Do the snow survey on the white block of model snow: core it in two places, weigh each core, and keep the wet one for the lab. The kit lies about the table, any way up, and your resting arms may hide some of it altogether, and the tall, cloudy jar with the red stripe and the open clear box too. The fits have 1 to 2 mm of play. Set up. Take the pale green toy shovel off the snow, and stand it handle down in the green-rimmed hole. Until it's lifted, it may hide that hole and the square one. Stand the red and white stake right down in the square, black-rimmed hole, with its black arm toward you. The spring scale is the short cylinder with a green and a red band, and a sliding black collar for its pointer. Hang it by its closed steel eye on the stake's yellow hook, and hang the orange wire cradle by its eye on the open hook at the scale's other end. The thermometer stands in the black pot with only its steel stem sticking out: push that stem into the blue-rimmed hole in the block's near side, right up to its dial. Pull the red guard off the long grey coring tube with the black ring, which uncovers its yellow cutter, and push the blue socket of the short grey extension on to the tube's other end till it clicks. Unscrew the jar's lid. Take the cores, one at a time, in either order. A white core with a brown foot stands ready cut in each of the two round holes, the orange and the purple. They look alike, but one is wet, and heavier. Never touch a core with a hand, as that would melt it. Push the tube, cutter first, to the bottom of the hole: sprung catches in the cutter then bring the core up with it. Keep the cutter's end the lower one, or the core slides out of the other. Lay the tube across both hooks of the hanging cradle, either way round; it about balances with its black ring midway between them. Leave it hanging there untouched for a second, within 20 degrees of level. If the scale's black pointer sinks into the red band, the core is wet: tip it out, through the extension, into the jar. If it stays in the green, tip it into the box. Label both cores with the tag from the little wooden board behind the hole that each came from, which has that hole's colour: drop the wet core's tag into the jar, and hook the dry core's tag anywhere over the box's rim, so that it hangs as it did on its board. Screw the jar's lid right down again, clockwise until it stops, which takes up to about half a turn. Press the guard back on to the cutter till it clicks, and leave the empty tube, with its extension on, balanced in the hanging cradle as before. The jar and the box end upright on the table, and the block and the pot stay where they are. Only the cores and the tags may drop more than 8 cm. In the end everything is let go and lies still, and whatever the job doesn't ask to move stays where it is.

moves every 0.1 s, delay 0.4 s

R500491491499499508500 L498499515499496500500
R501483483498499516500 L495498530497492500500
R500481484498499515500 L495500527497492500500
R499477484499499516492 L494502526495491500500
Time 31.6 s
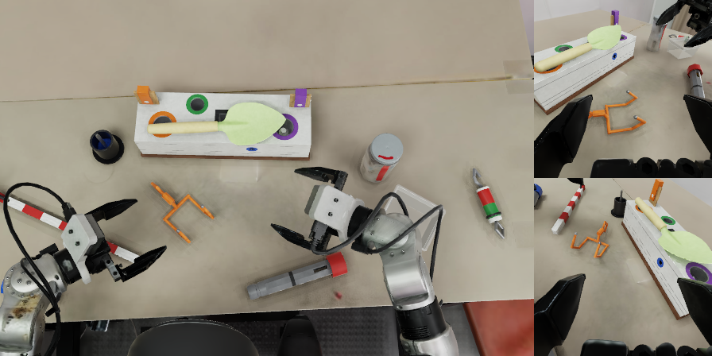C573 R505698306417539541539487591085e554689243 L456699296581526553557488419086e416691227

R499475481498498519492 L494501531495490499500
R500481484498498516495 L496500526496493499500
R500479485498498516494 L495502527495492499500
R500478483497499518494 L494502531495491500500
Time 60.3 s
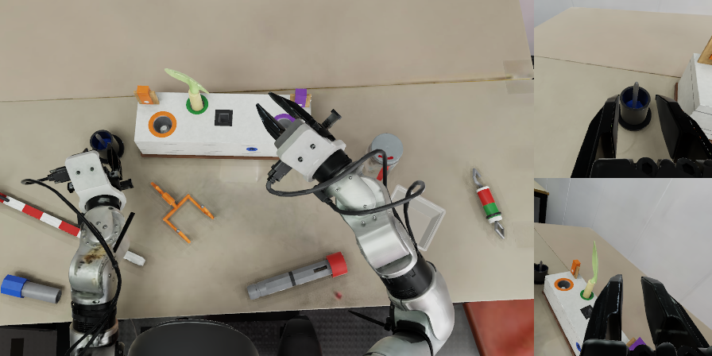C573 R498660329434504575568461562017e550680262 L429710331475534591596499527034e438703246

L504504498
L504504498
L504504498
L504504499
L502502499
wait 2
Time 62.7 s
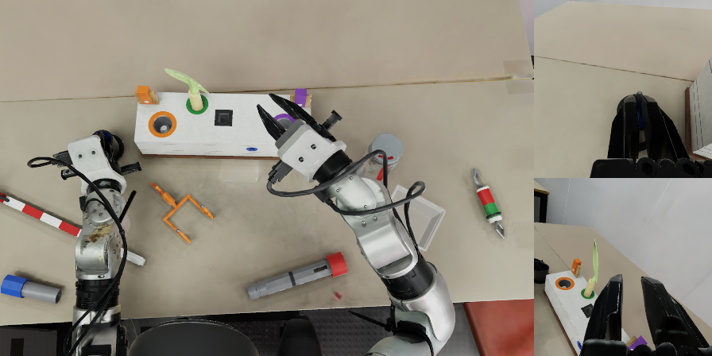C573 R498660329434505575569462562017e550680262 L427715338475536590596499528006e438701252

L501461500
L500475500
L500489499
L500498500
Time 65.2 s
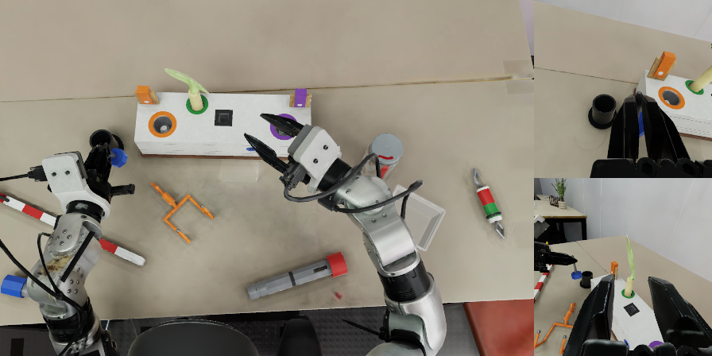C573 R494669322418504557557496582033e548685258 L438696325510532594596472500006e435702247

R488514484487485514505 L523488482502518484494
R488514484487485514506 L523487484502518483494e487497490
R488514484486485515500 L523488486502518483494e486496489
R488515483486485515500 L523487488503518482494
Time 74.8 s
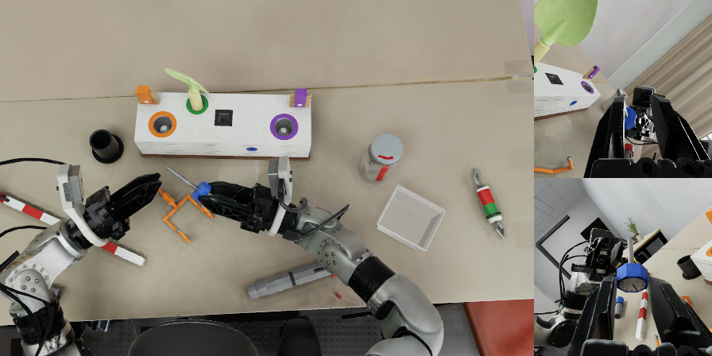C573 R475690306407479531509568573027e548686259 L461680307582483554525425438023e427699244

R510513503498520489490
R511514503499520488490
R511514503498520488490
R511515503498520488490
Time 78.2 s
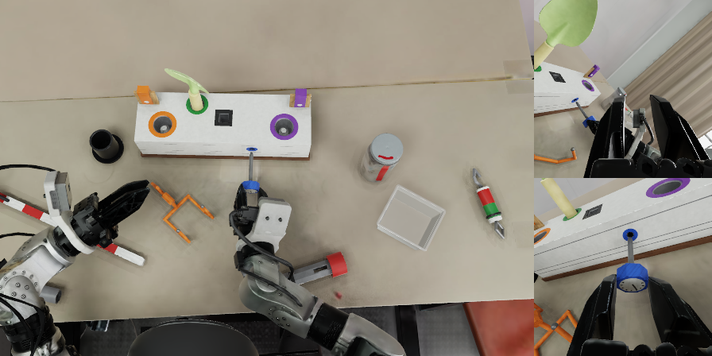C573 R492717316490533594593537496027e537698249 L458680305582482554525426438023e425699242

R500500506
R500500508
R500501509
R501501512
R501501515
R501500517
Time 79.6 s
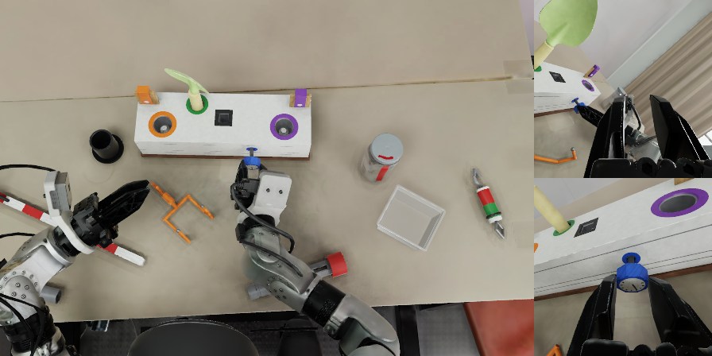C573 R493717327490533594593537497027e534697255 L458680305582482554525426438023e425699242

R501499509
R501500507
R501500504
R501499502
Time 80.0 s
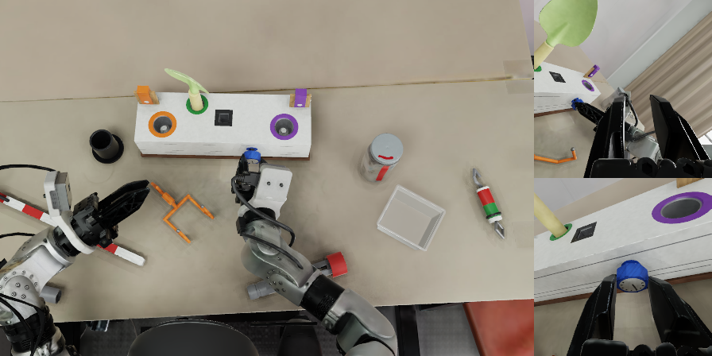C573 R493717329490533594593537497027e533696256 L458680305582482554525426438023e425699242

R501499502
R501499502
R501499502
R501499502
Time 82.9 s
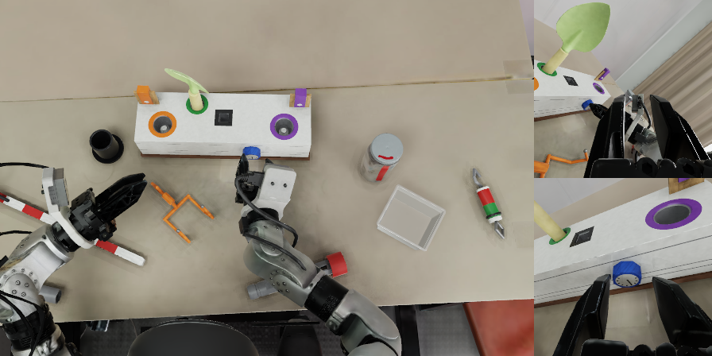C573 R494715327491534594593538495038e536695255 L456682310579488561535428441023e425698243

R521496497499490507500 L466513528495479510505
R522496498499489508500 L464512526494479509500
R524496498499489508500 L462512524493478509500
R515497499499493506500 L462512521492478508500
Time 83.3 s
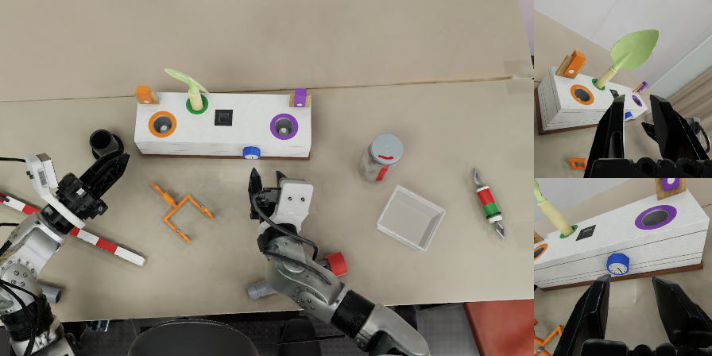C573 R500713321482533593592539504038e545693250 L447686321563501577557432454024e425697246

R508499500499498503500 L462513518492478507500
R502501500 L463514514491479506500
R503502500 L463514512491479505500
R503502500 L464514508490479505506
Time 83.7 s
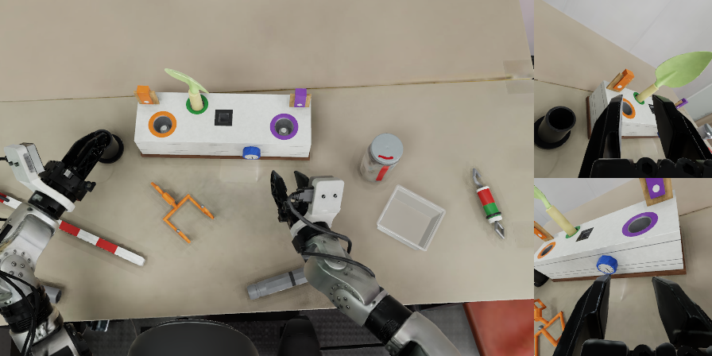C573 R508711320466531589587546517038e554687247 L433691330539515591575437479027e426696249

R503502500 L466516506489480504506
R503502500 L468516502488480503500
R503502500 L470518499487481503500
R503502500 L473519495486481502500
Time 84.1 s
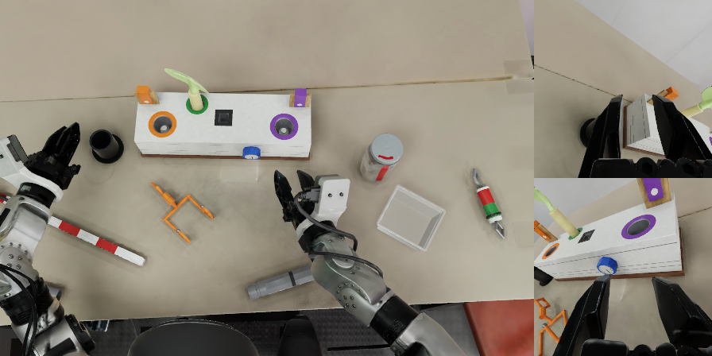C573 R507711320465531589587547518038e555686246 L422695334517526595580440502029e426696252

R502502500 L474519492485482502500
R502502500 L479519489485483501500
R502501500 L480519487484483502500
L485519484483484501505
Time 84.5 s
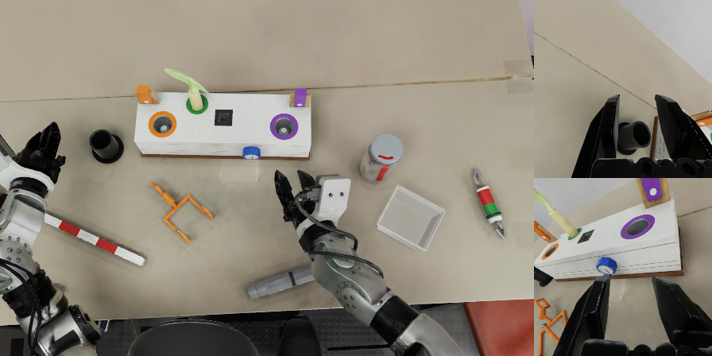C573 R508711320466531589586547517038e555686246 L410702334491542591578446532033e429695256

L487518482482485501505
L491518479482486501500
L493517478481487501500
L497516476480488501500
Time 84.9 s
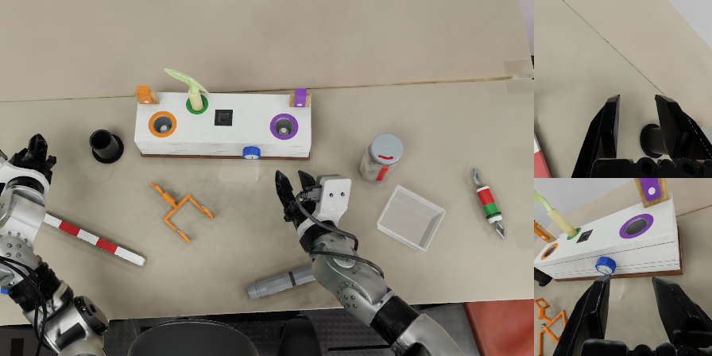C573 R508711320466531589586547517038e555686246 L403707331476555580570453554034e431695258

L498512475480488501500
L502512474480490501500
L503508476483492502500
L504505480486494502500
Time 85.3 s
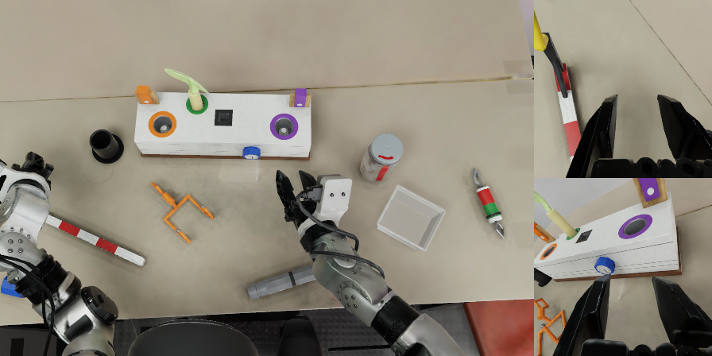C573 R508711321466531589587547516038e555686246 L400714323464571561558467574037e434695261

L502500489492497502500
L502498492493498502500
L503498493493499502500
L504498493493499502500
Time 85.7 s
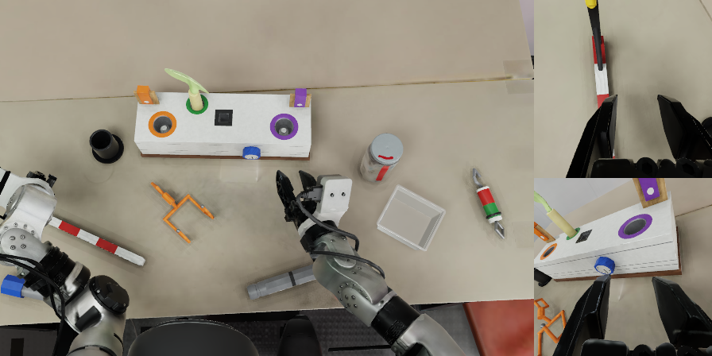C573 R508711320466531589587547516038e555686246 L400719313458583537547485587037e439693265

L504498493493499502500
L503498493494499503500
L503497494494499503500
L503497495495500503500
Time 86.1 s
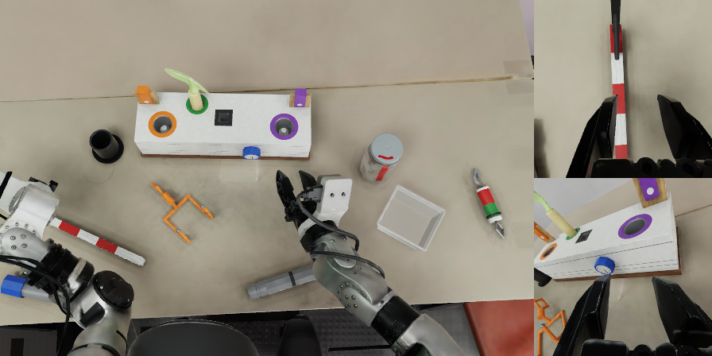C573 R508711320466531589587547516038e555686246 L401719310457586529544492589037e440693266

L502496498497501502500
L502496501
L502496503
L502495504
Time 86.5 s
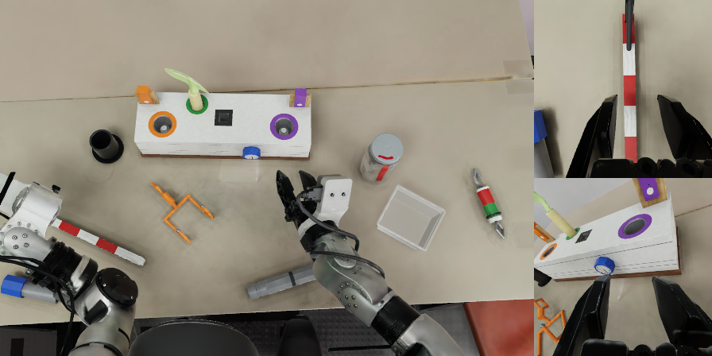C573 R508711320466531589587547516038e555686246 L401720307456587521542499591037e442693267

L502495504
L502495505
L502495505
L502495505
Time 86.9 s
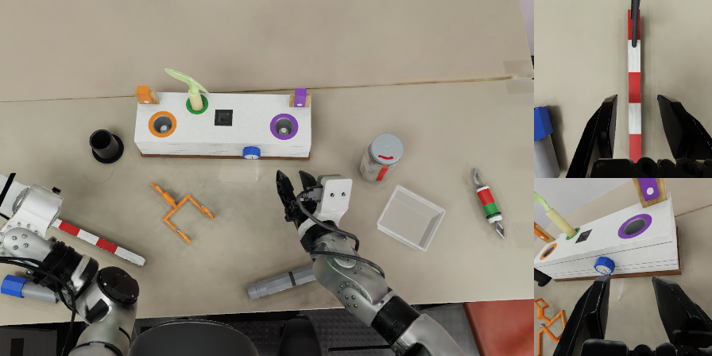C573 R508711320466531589587547516038e555686246 L401720306456588520541500591037e442692267

L502496504
L502496504
L502496504
L502497503
L501497503
L501497503
L501497503
L501497503
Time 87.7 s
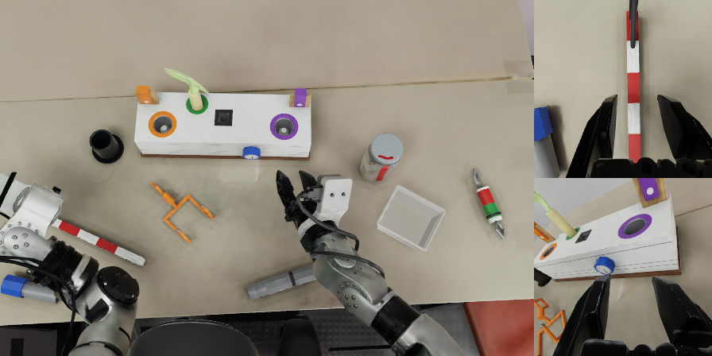C573 R508711320466531589587547516038e555686246 L401719306456587520542500591037e442692267

L501497502
L501498501
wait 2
L496508500500499500500
L491518500
L490522501
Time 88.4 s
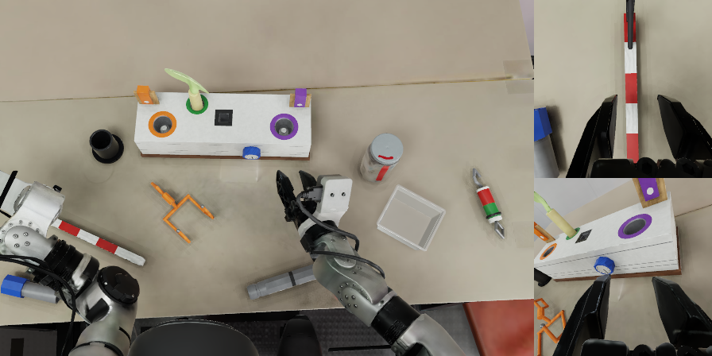C573 R508711320466531589587547516038e555686246 L402719307456587521542500591037e442692267

L491518503500499500500
L493514504
L491514503
L494510501
L496505500
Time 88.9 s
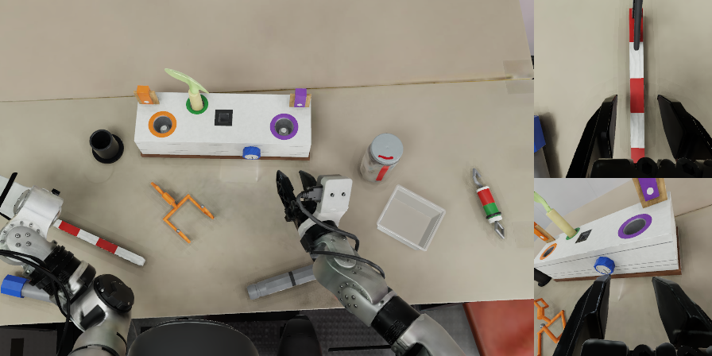C573 R508711320466531589587547516038e555686246 L399724307456587520542500591037e440694265

L498501499500499500462
L498501498500499500462
L498500498500499500476
L498500498500499500487
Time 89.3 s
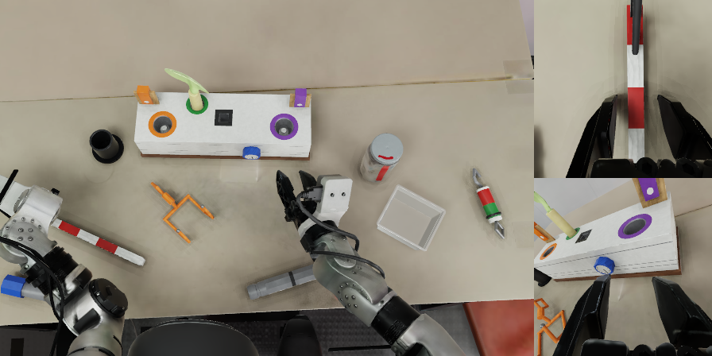C573 R508711320466531589587547516038e555686246 L397728308456587521542499591037e437694263

L498500498500499501487
L498500499500499501487
L498489499
L498478498
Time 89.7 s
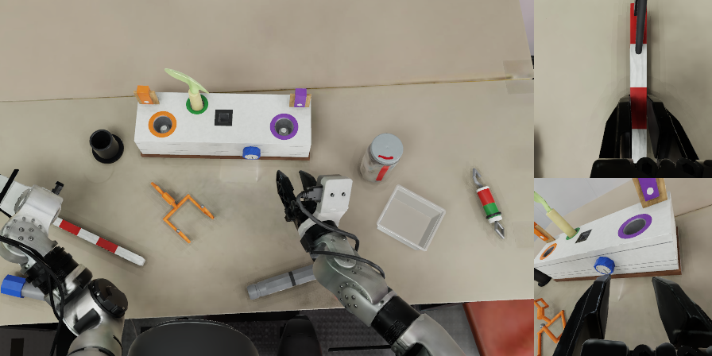C573 R508711320466531589587547516038e555686246 L398728308456587521542499591014e437694264

L498469498
L499468499
L499480498
L498492497
L498498497
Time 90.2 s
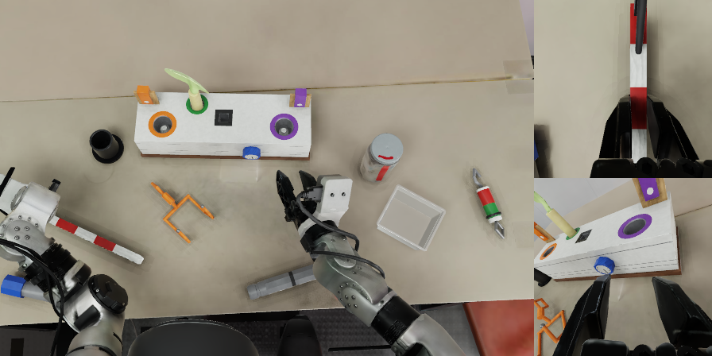C573 R508711320466531589587547516038e555686246 L397722308455587520541500591014e438692266

L498499499
L498499500
hold
hold
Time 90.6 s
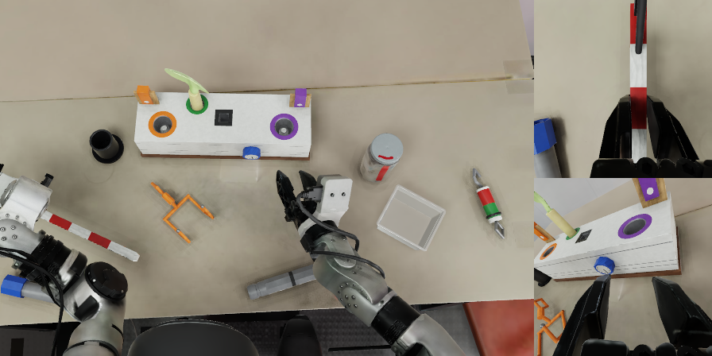C573 R508711320466531589587547516038e555686246 L397717308455587520541500591014e438690269

hold
hold
hold
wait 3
L514483510502503504490
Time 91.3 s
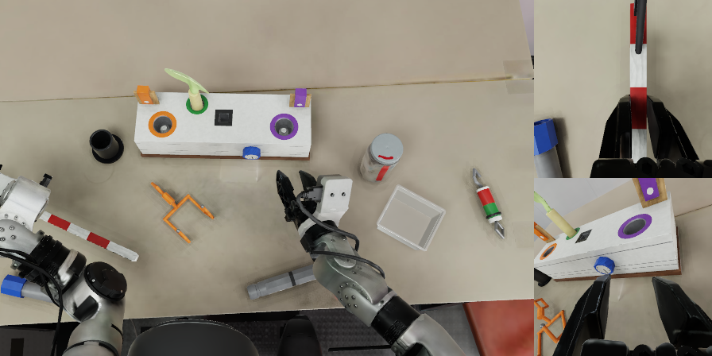C573 R508711320466531589587547516038e555686246 L397717308455587520541500591014e439689269

L527467520503505508490
L538454526505507511490
L538452524506506513490
L539453520507506514490
L539453519508507515490
L542452519510508516490
L544452518512509516490
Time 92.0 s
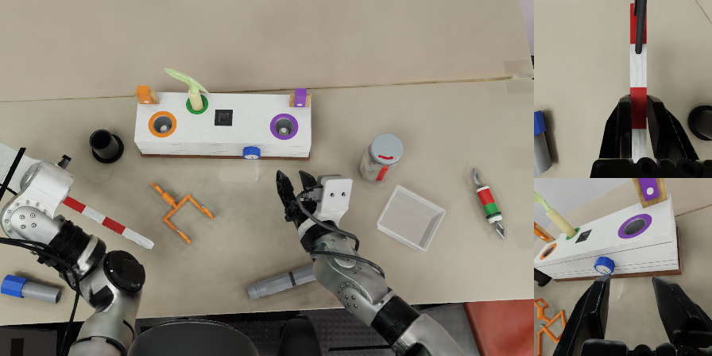C573 R508711320466531589587547516038e555686246 L409704317450581530548498587014e448686273

L545453517515510515490
L546453516516511514490
L546456514517512514490e524496493
L546459513517512513490e523498492
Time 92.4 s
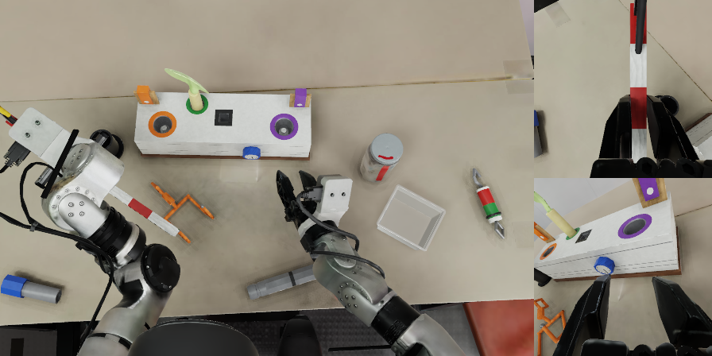C573 R508711320466531589587547516038e555686246 L421691323442570542556497583014e458683275

L541461510518511512490
L538463510519511512490
L539468509518513511490
L539470509518514510490
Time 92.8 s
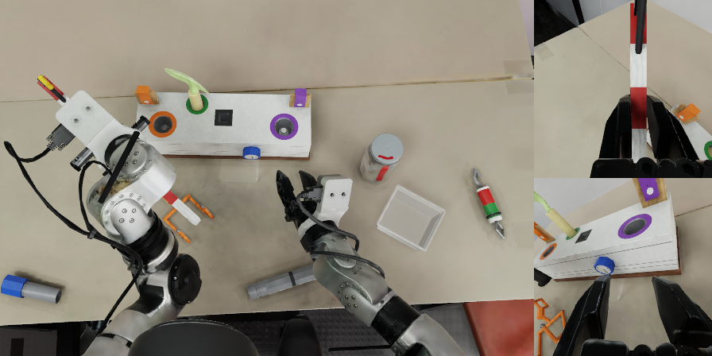C573 R508711320466531589587547516038e555686246 L437677329439551561568493573014e465682274

L536471508518513509490
L535474507519513509490e499507495
L534476507519513508490e497508495
L530478507518513508490
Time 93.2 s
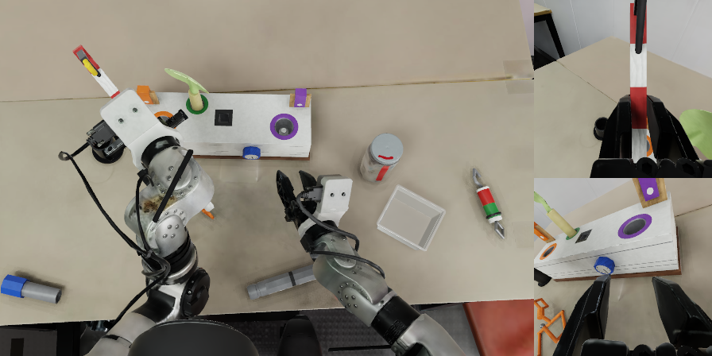C573 R508711320466531589587547516038e555686246 L452664333446525580581489558014e467684271

L530478507518514508490
L527481507518513507490
L526483507518513507490
L524484508519513507490
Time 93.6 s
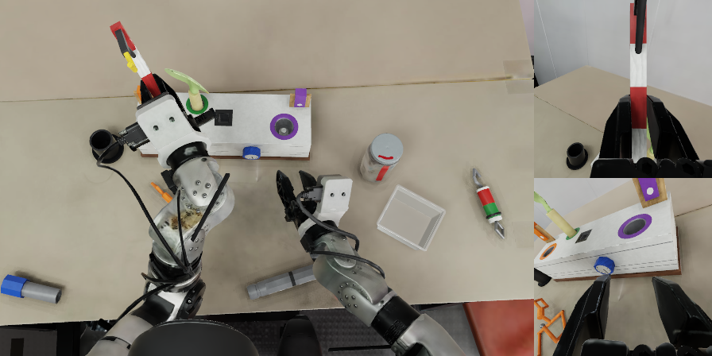C573 R508711320466531589587547516038e555686246 L463656336459501591590488541014e465687270

L522485508519513507490
L519485508519513506490
L511488505513508503490
L508490505512507502490
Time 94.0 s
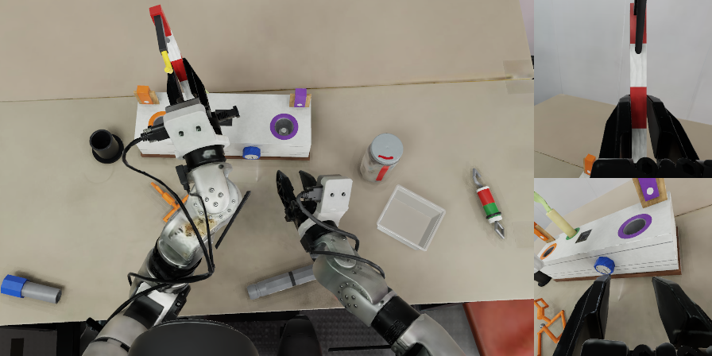C573 R508711320466531589587547516038e555686246 L472652339474481595597491525014e460689270

L507491506512507503490
L506491506513506503490
L502496504509503501490
L500498501506501500490
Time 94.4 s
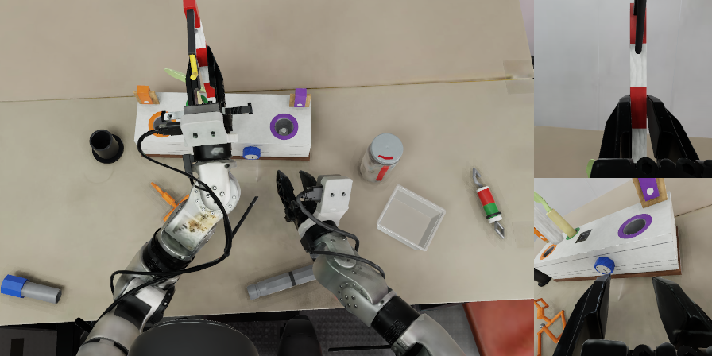C573 R508711320466531589587547516038e555686246 L479649342492462592600496507014e455690270

L498499500505500499490
L497502500504500499490
L496502500504500499490
L496501500503500499490
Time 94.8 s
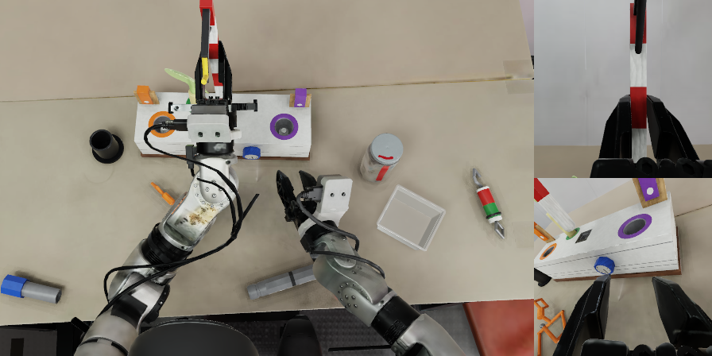C573 R508711320466531589587547516038e555686246 L482649344500454589600500500014e453690270

L496498500503499499490
L496496500
L495494500
L495494499
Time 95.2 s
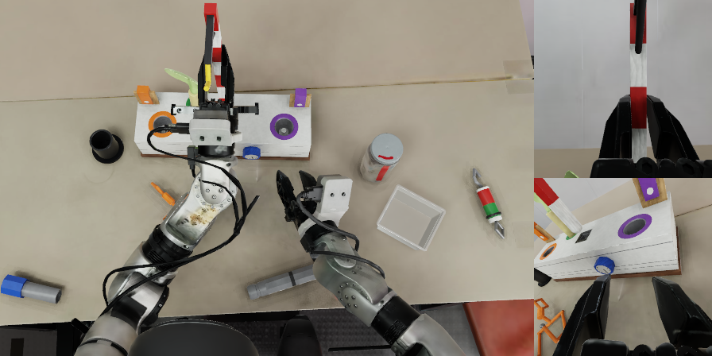C573 R508711320466531589587547516038e555686246 L483652344502452587600501498014e453690270

L495493499
L495493499
L496493499
L496493499
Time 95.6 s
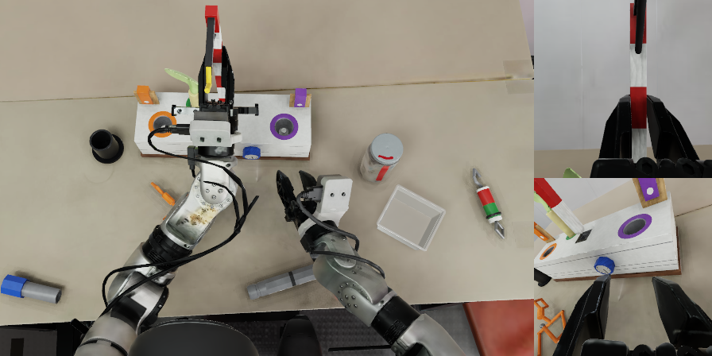C573 R508711320466531589587547516038e555686246 L483653344503451587600501497014e453691270

L495493499
L495493499
L495493499
L495493499
L495493499
L495494500
L497496500
L499498500
L500498500
L501498500
hold
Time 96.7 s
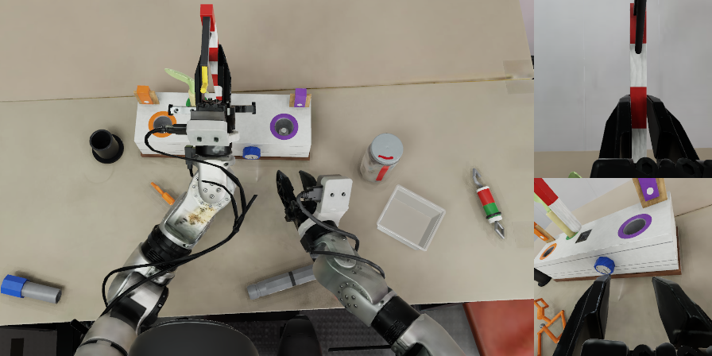C573 R508711320466531589587547516038e555686246 L482652344501450587600500499014e453691270

hold
L500498500
L500498500
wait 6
L499502500
L498505501
L497505501
L496508502
L496509502
L496508502
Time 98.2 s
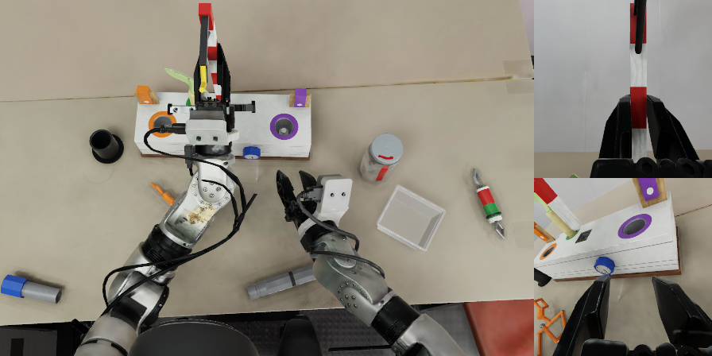C573 R508711320466531589587547516038e555686246 L481651344501449586600500499014e453691270

L497505501
L498503501
L499503501
L499503501
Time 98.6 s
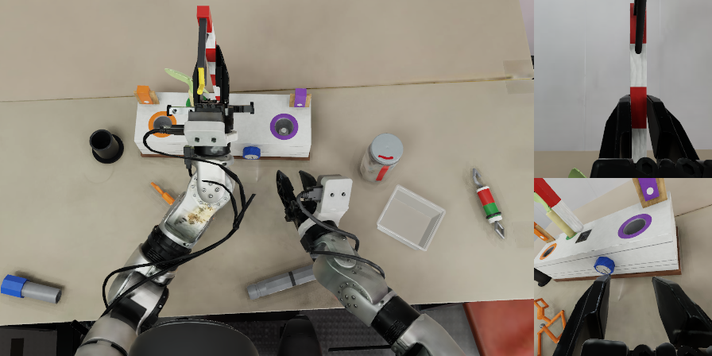C573 R508711320466531589587547516038e555686246 L481653345501449586600499499014e453691269

L499502500
hold
hold
hold
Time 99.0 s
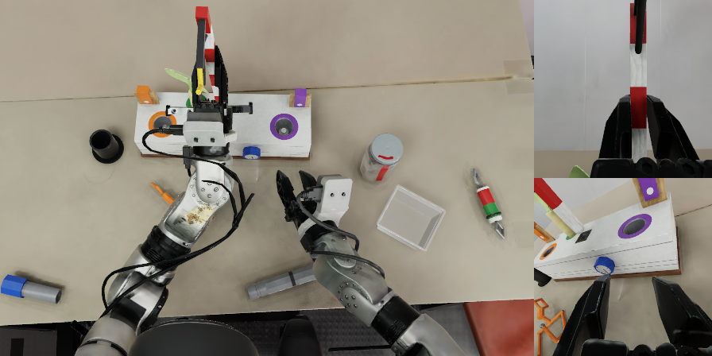C573 R508711320466531589587547516038e555686246 L480654345501449586600499499014e453691269

L499502500
hold
hold
hold
L500504500
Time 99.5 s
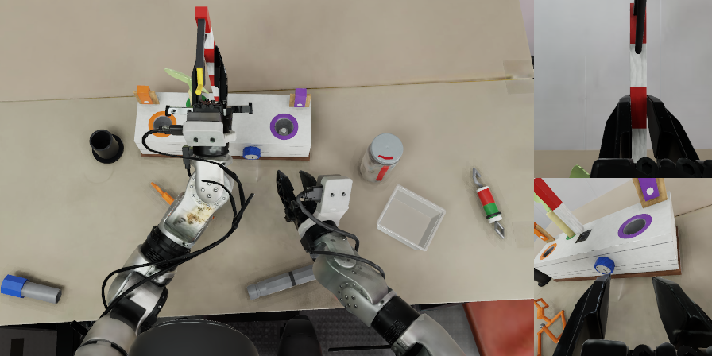C573 R508711320466531589587547516038e555686246 L480654345501450586600499499014e453691269

L500507501500501500490
L500509501
L500510501
L500507501
L501510501498501500490
L501513502497501500490
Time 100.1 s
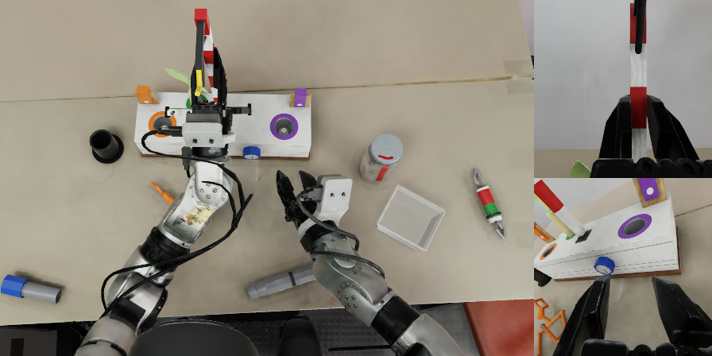C573 R508711320466531589587547516038e555686246 L480655345501450586600499499014e453692269

L501513502497501501490
L501512503496500501490
L501512504496500501490
L500512504496500501490
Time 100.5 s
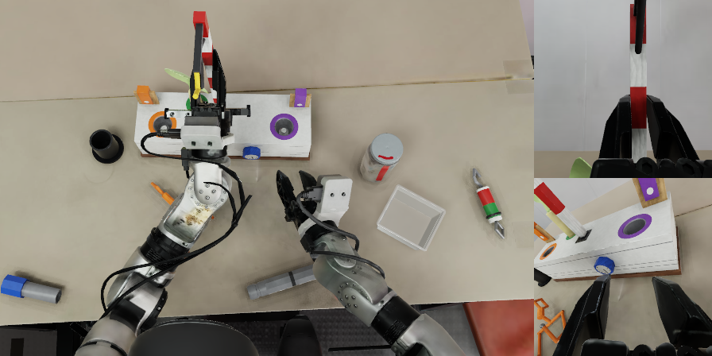C573 R508711320466531589587547516038e555686246 L480655344501447585600498498014e452692268

L501512504496500501490
L501512504496500501490
L500512504496500501490
L500512504495499501490
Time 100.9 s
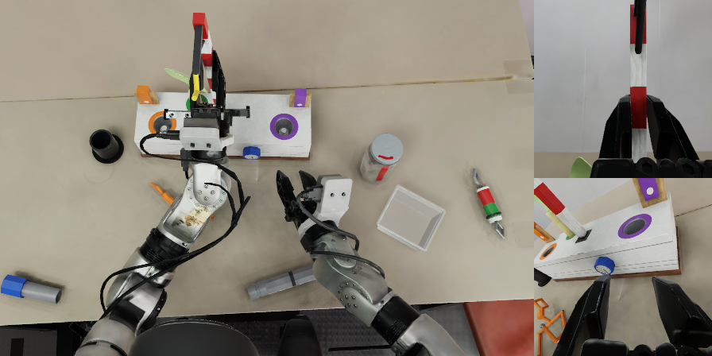C573 R508711320466531589587547516038e555686246 L480655344502447585600498497014e452692268

L501512504495499501490
L500512504495499501490
L500509502497500501490
L500506502
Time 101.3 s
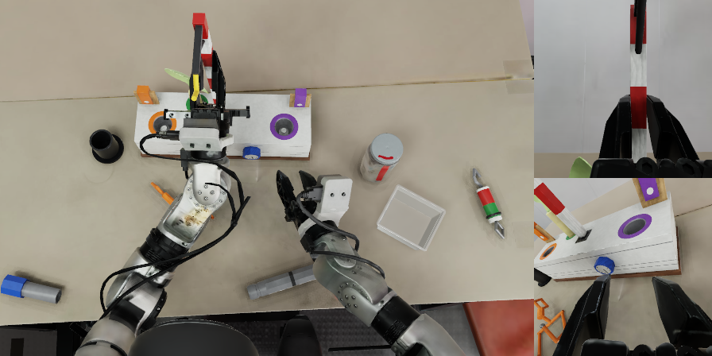C573 R508711320466531589587547516038e555686246 L480655344502446584600498497014e452692268

L500505501
L500505502
L500505501
L499505502
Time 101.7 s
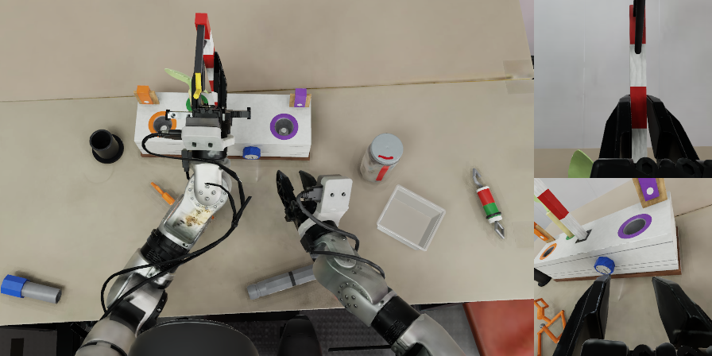C573 R508711320466531589587547516038e555686246 L480657345502449586600499497014e452692268

L500505501
L500505502
L499505502
L499505502
L499504501
L499504501
L499504501
L500511502
L500517501
L500521501
L500518501
L500515501
L500510500
L500509500
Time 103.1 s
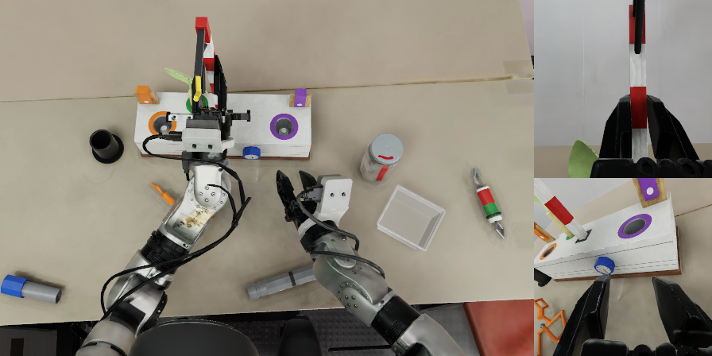C573 R508711320466531589587547516038e555686246 L480660345503450586600499497014e452693268

L500510500
L500512501
L500512500
L500510500
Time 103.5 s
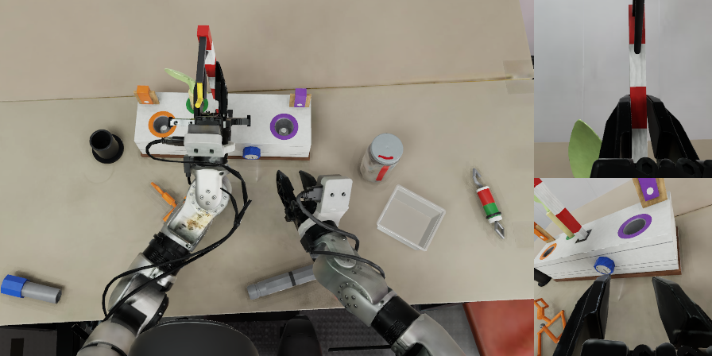C573 R508711320466531589587547516038e555686246 L480664345503450586600499497014e453694267

L500506500
L500505501
L500504501
L500504501
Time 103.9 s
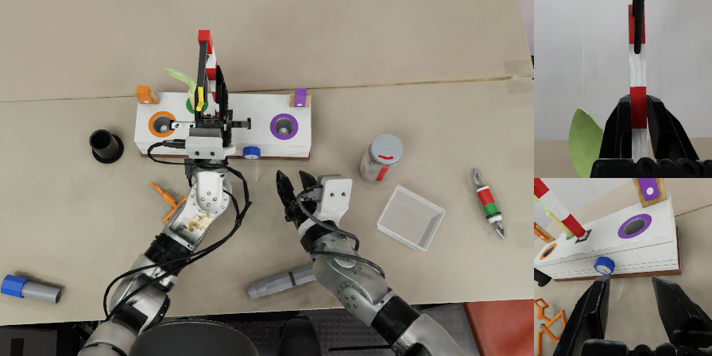C573 R508711320466531589587547516038e555686246 L480667345503450586600499497014e453694267

L500504501
L500504501
L500504501
L500504501
